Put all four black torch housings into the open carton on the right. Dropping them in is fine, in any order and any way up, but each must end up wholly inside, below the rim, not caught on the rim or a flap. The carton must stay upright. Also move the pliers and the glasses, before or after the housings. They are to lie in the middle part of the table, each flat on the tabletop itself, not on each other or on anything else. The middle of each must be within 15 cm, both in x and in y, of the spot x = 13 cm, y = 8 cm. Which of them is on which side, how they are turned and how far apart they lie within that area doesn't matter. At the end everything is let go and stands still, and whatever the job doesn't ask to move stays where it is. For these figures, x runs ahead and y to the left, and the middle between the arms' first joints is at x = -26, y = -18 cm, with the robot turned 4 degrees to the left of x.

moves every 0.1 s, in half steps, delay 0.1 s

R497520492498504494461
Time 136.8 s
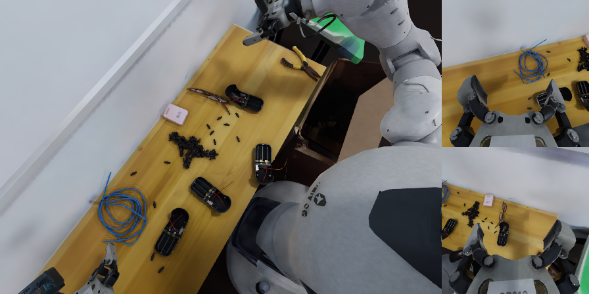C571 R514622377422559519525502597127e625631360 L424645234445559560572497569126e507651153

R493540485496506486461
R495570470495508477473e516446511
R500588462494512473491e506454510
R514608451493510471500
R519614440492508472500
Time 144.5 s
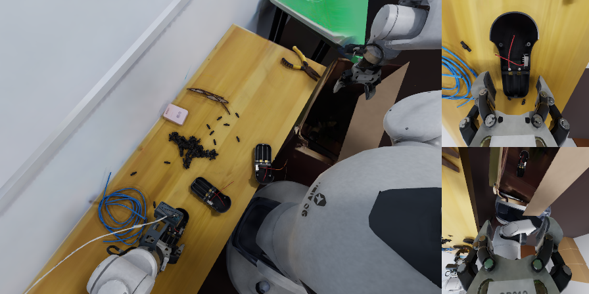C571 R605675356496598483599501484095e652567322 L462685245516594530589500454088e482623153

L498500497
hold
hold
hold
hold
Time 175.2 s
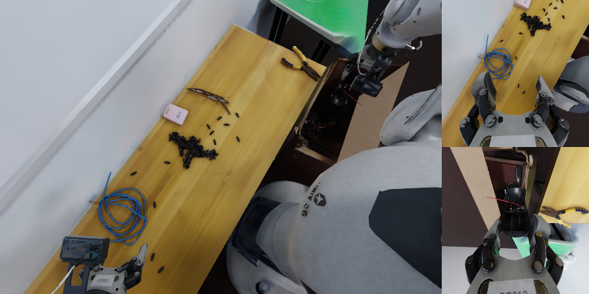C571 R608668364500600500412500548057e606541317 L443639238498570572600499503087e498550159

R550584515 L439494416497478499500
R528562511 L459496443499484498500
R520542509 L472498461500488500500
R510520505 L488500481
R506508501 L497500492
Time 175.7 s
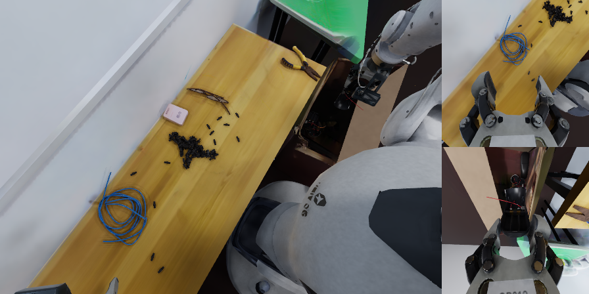C571 R616681367501600500413501549057e610547331 L433639225489571569599500516087e501550156

hold
hold
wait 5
R500500500500500500540
R500500500500500500540
R490474495500500500535
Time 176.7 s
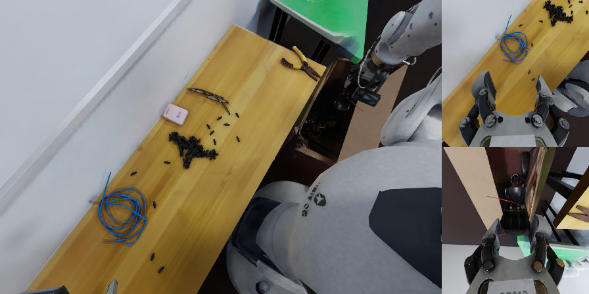C571 R616681367501600500413501549080e610546329 L433639225489571570599499516087e501550155

R481448489500500500515
R456422487495516503500
R438410488490534506500
R435436506490544511500
R443470518490552514500
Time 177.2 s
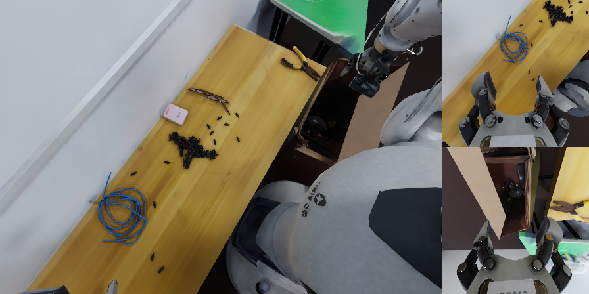C571 R605665365496600494425501567095e605542320 L433639225489571570599499516087e501550155

R451498520488556515500
R455510522488556515500
R462518522489556516500
R463520524492556517500
R467520523494558516500
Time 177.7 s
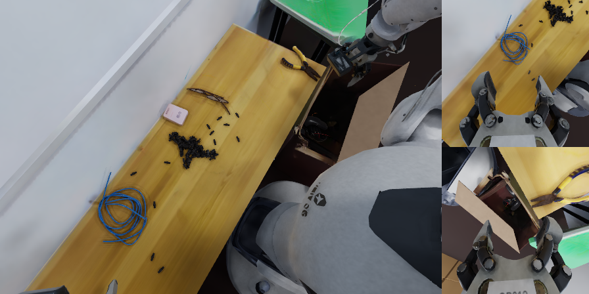C571 R593667371476597493469499595095e602544326 L433639225489571570599499516087e501550155

R470520524494558516500
R475520523496558517500
R475518523499558517500
R478518521501558516500
R478520521501556516500
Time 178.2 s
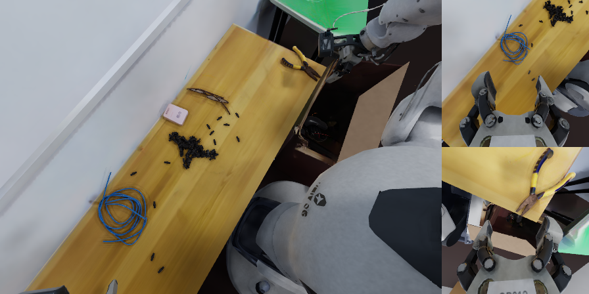C571 R585671379460591510523499597095e599546331 L433639225489571570599499516087e501550155

R481520522502556515500
R481520522504558514500
R484516515505548511500
R485514510504540510500e507504507
R487510506502528506500
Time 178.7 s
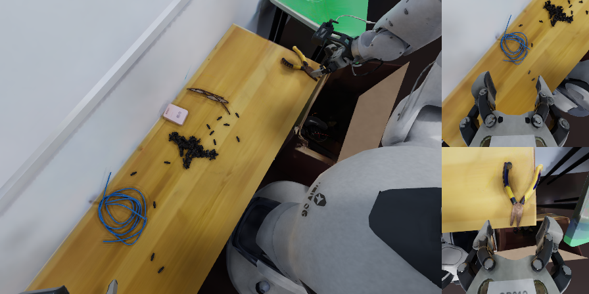C571 R582675386461585535566499575095e598548334 L433639225489571570599499516087e501550155

R487506501500516504500
R491502501502506503500
R495502496
R498500497
hold
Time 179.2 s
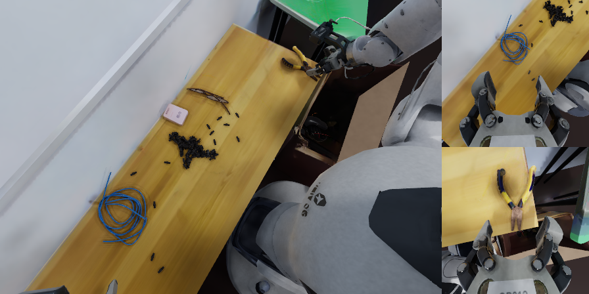C571 R581676386462584538570500571095e599549336 L433639225489571570599499516087e501550155

hold
R496518505500498500465
R495538510500496500465
R495544510498494501475
R494538509498496501493
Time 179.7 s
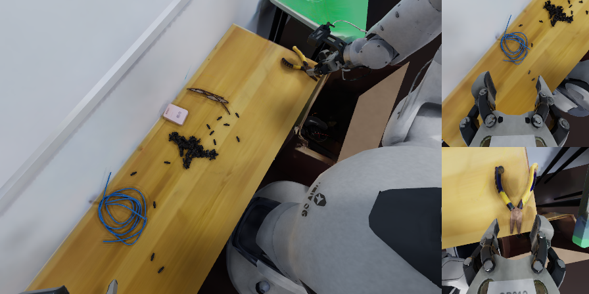C571 R580681387460584537569501573062e599552340 L433639225489571570599499516087e501550155

R495526508
R495516503
R496508505
R498506504
R498504504
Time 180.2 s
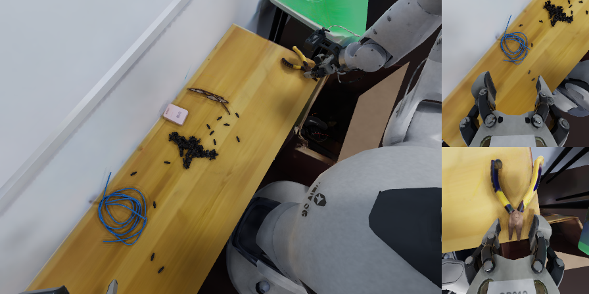C571 R580685388460584536568501573061e600556344 L433639225489571570599499516087e501550155

R498506501
R499506498
R500500500
R500500500
R501498497
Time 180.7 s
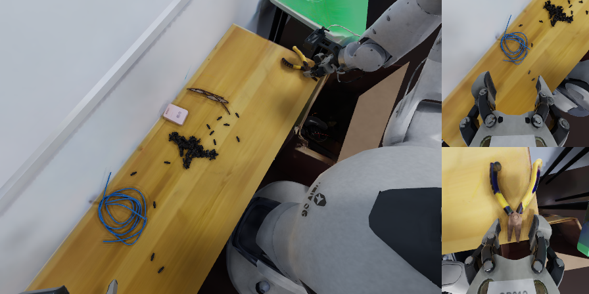C571 R579685389460584537568501573061e600556345 L433639225489571570599499516087e501550155

hold
hold
hold
hold
R499498498500500500460
R501498497501500502460
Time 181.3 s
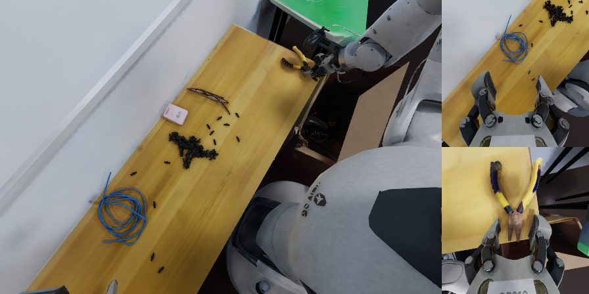C571 R579685388460584536568501573050e600556344 L433639225489571570599499516087e501550155

R501498497501500502460
R502498499500500500470
R499484498500500500477
R497466499500500500477
R484436494504492502477
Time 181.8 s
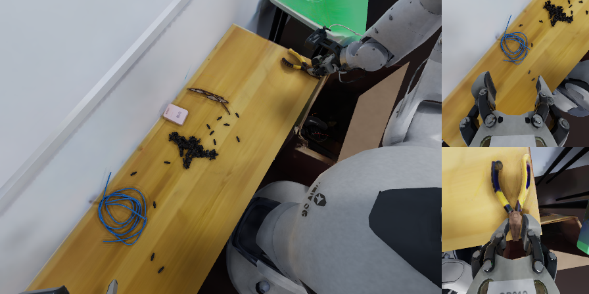C571 R580682388460584536568501573024e599553341 L433639225489571570599499516087e501550155

R471418488505486504490
R430440461508466509490
R395468439511446514490
R376492420508438516490
R373500424507440519490
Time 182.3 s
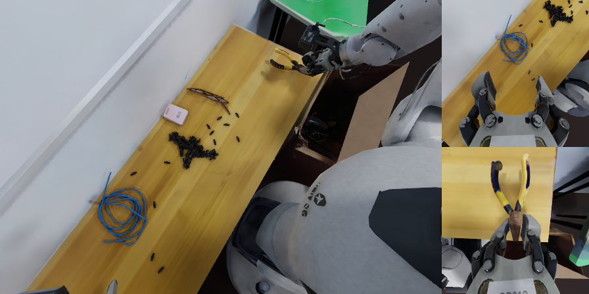C571 R561670377443578524539500592024e598548334 L433639225489571570599499516087e501550155

R375504419503440519490
R376504420503438519490
R377502419502440518490
R380500413498442515490
R388498403499444513490
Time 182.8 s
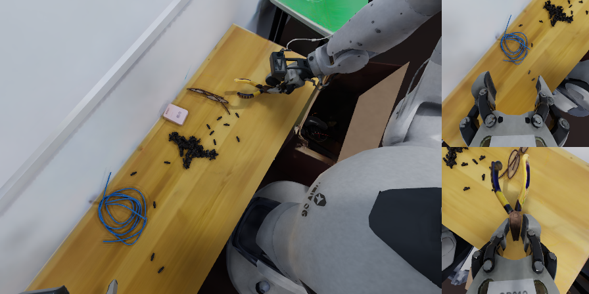C571 R531672356428569490487501599024e594553341 L433639225489571570599499516087e501550155

R396496396499448510490
R405496385498452504490
R411496379498454501490
R419492374502458499490
R429492370504462495490
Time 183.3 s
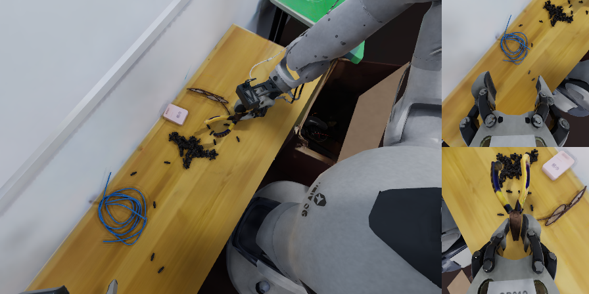C571 R509671328437567462449501586024e581556341 L433639225489571570599499516087e501550155

R441490362506466491490
R447488358508470490490e446486445
R455486355511472491490e452484436
R457484354511474491490
R460484355512474490490
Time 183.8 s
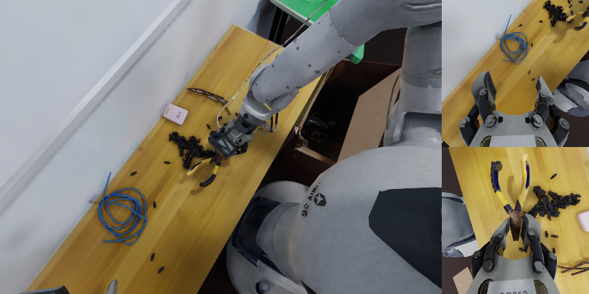C571 R496670294455577454430501571024e566554326 L433639225489571570599499516087e501550155

R458484356512474490490
R463510374512478492490
R467534393510480496490
R482558435505488497490
R488564467e451554520
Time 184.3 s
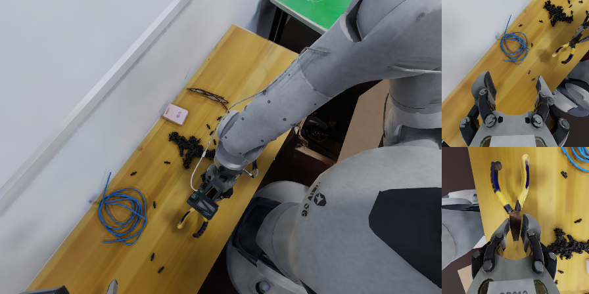C571 R489675267468584455419501559024e553557311 L433639225489571570599499516087e501550155

R496554490e465548539
R499538491
R497520495
R496512498
R494504499e497512521
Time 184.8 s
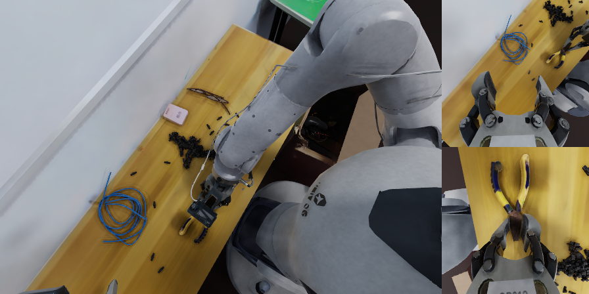C571 R489684266469584455419501559024e547564315 L433639225489571570599499516087e501550155

R497502499e500510522
R496498498
R498498497
R498498497
R496498498
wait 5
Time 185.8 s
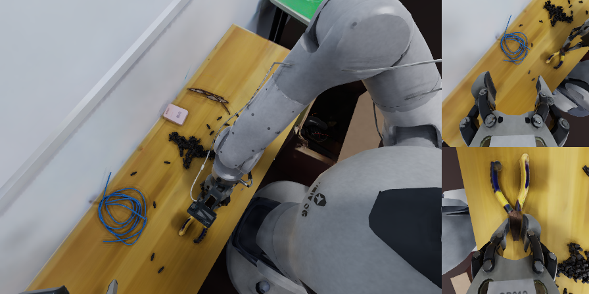C571 R488684266469584455419501559023e547565317 L433639225489571570599499516087e501550155

R500498500500500500531
R500498500500500500531
R500486500502500499527
R501474502502500499509
R502444506500502500500e536470522
R505422511500506500500e553458528
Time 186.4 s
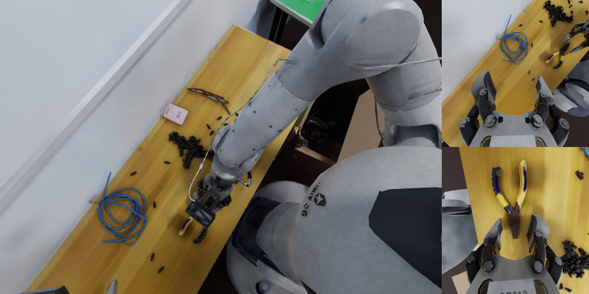C571 R488679267469584456419501559054e551562319 L433639225489571570599499516087e501550155

R506420553496526505500
R513434594494544506500
R519456626494556506500
R519468630494558506500
R520482635496556505500
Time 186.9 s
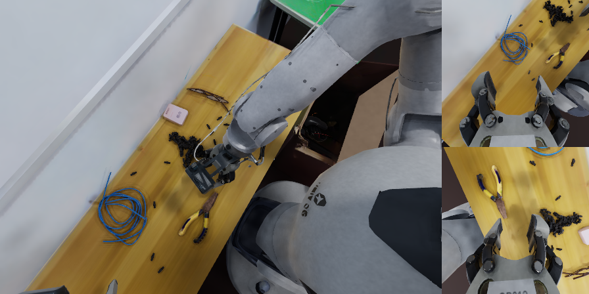C571 R490663290449580468447500585054e568554329 L433639225489571570599499516087e501550155

R517490634498556504500
R517504634500554500500
R514514633501550497500
R512524635500548496500
R508530635501546494500
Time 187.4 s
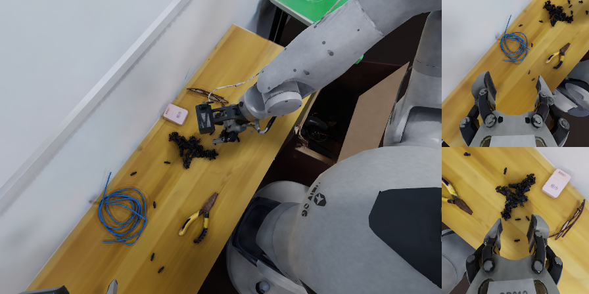C571 R492664323439579494490500600054e579553337 L433639225489571570599499516087e501550155

R509540632499542491500
R507546631498540489500
R506542613499536491500
R505538594500528493500
R507528562498518494500
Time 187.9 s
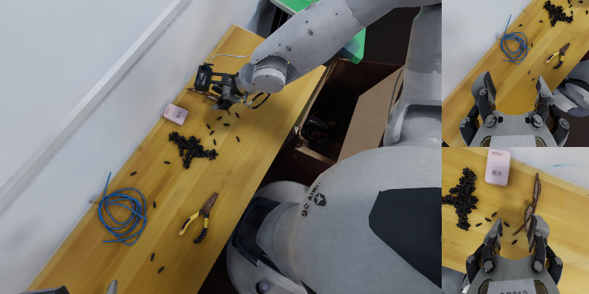C571 R493673352445583512522500597054e578558342 L433639225489571570599499516087e501550155

R506520543498514494500
R503510519498506497500
R503506508
R504504500
R503504498
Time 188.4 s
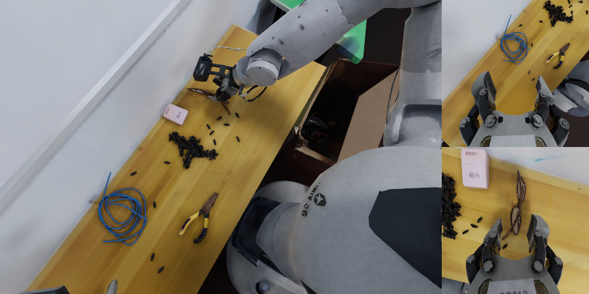C571 R493675358447584515528501596054e576561344 L433639225489571570599499516087e501550155

R503504498
R503502498
hold
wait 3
R494518502
R489536505
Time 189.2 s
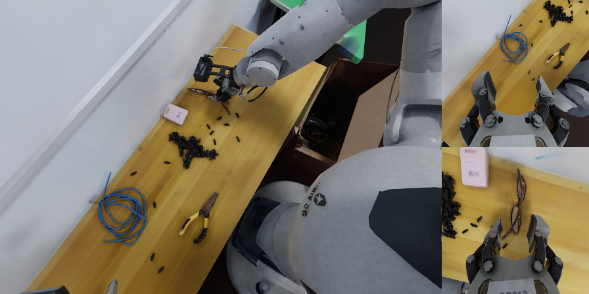C571 R493676358448584514528501596054e575562344 L433639225489571570599499516087e501550155

R486542504
R485538502
R489526502
R494518502
R494510502
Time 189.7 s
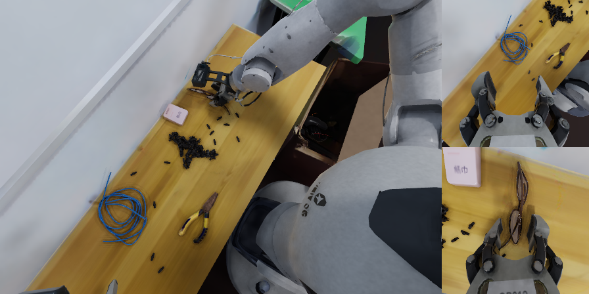C571 R491684358448584514528501596054e570567346 L433639225489571570599499516087e501550155

R496506500
R496502500
hold
hold
hold
R498498501503498501460
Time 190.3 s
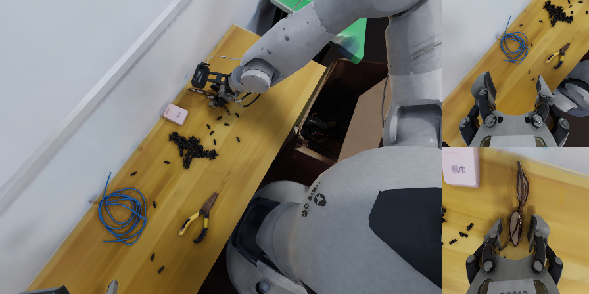C571 R491685358448584514528501596054e570567346 L433639225489571570599499516087e501550155

R498496501503498501460
R500496500500500500460
R500498500500500500476
R502482499500500500478
R502464499500500500478
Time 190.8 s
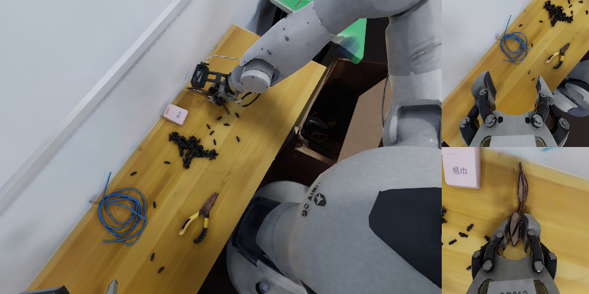C571 R491684358448584514527500596023e571566345 L433639225489571570599499516087e501550155

R494432483500492500478
R488412467498484501484
R469430418500460504500
R457460378502440503500
R500500500500500500500
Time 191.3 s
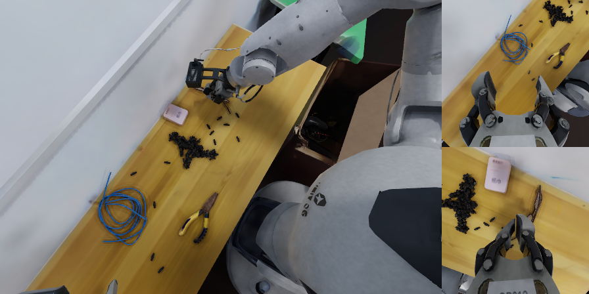C571 R486670343445584500501500600000e575559341 L433639225489571570599499516087e501550155

R500500500500500500500
R500502486502488499500
R491494468500488500500
hold
hold
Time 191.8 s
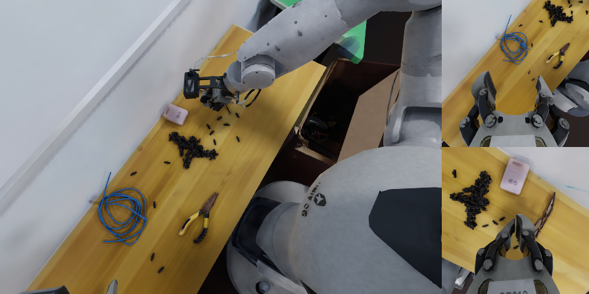C571 R486670343446584500501500600000e574559340 L433639225489571570599499516087e501550155

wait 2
R510502520500510500540
R519506538500520500540
R533520562498534501540
R540532577497540499526
R537532562499532498513
R524522542500522500505
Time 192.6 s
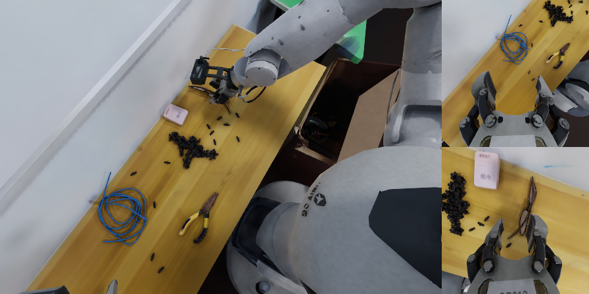C571 R493674357448584514527500596053e576560343 L433639225489571570599499516087e501550155

R511510517498510501500
R506506506
hold
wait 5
R497518502
R492536503
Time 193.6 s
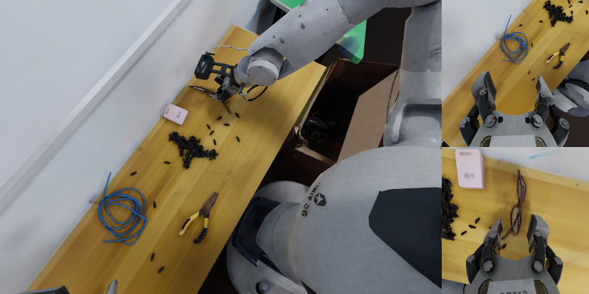C571 R494677359448584516531501595053e575562345 L433639225489571570599499516087e501550155

R490542504
R488538503502502499500
R489524502
R493516500
R495508503
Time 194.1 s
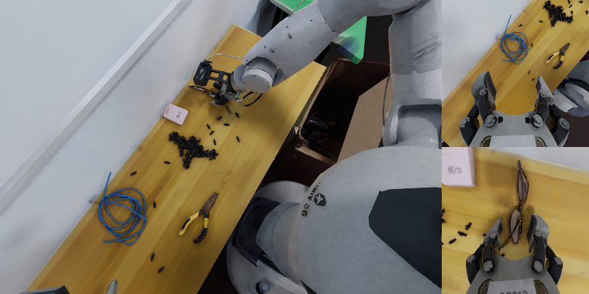C571 R493685359448584517532501595053e571567347 L433639225489571570599499516087e501550155

R495504503
R497502502
hold
hold
hold
R499500498499500498460
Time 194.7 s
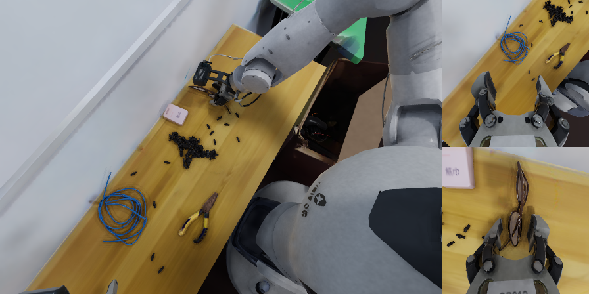C571 R492685360448584517532501595053e570568347 L433639225489571570599499516087e501550155

R499498498499500498460
R501498497500498500460
R501500497500498500476
R502500499500500500477
R502500499499500498477
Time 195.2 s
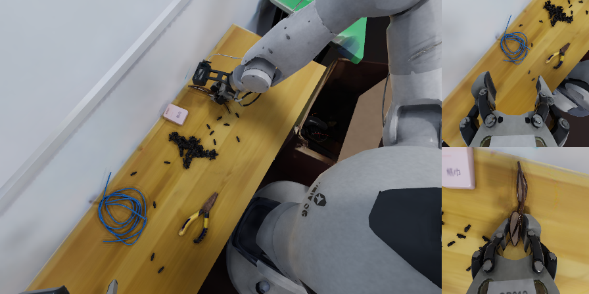C571 R492685360448584517532501595024e570567347 L433639225489571570599499516087e501550155

R502500499499500498477
hold
hold
hold
R500494500
R500488500
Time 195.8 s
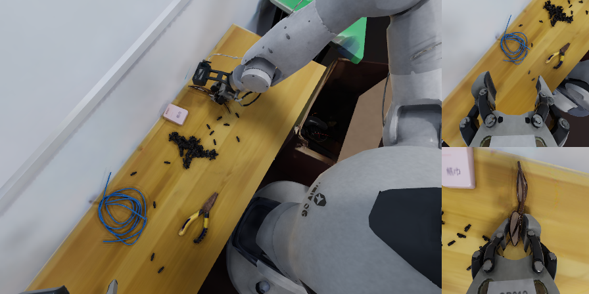C571 R492685360449584516532501595024e571566346 L433639225489571570599499516087e501550155

R497472499
R496458500
R491440489502494503490
R487430480502488503490
R475440442502470503490
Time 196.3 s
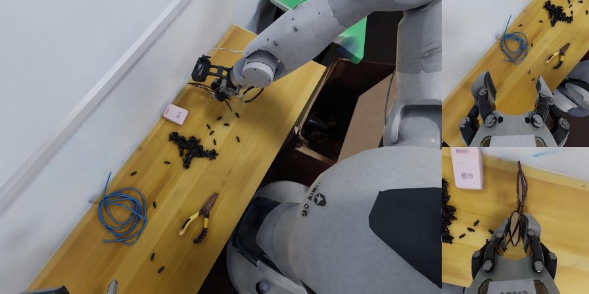C571 R492675357449585514528501596023e573562344 L433639225489571570599499516087e501550155

R464456414502456503490
R459476384501446502490
R455486374501440502490
R454490365498436501490
R454490368498436501490
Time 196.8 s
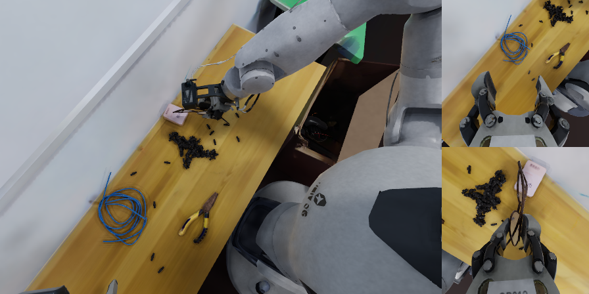C571 R483669329448584488480502598023e569559337 L433639225489571570599499516087e501550155

R452490369501438502490
R453492366501438502490
R452492365499436503490
R453490366499436503490
R451490368499438503490
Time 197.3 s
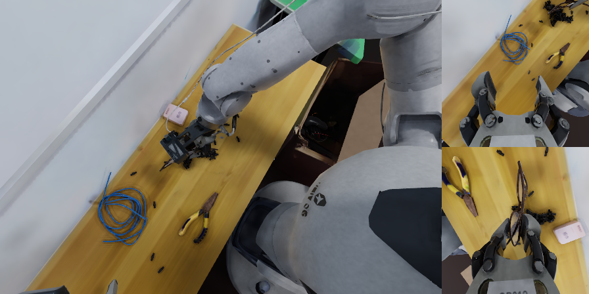C571 R473668295463585462430502571023e556564329 L433639225489571570599499516087e501550155

R450492366499438503490
R456518386499448503490
R463542405498458504490
R479562445498476501490
R487566473498490501490
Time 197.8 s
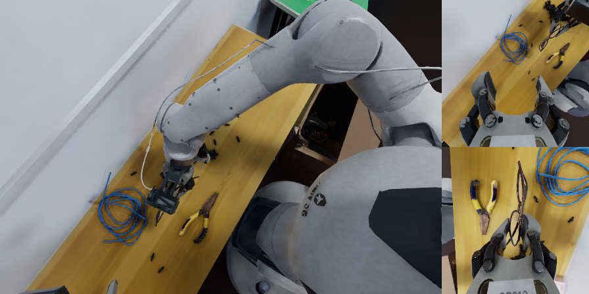C571 R465675270481584450407501536023e541576320 L433639225489571570599499516087e501550155

R494552494e484548515
R497538499e490536518
R493516497
R494510499
R493502500
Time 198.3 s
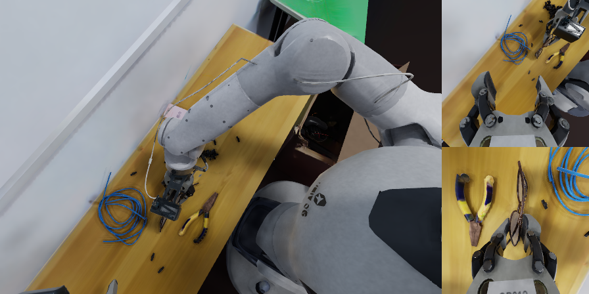C571 R465684269482584449406501535023e537584321 L433639225489571570599499516087e501550155

R496500500
R494498502
R496498500
R496496500
R496496500
R496498500
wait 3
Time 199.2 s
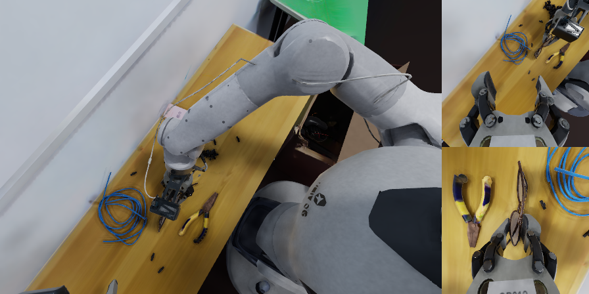C571 R464684269482584449406501535023e537584321 L433639225489571570599499516087e501550155

hold
R500500500500500500530
R500500500500500500530
R500474500500500500525
R500448500500500500508
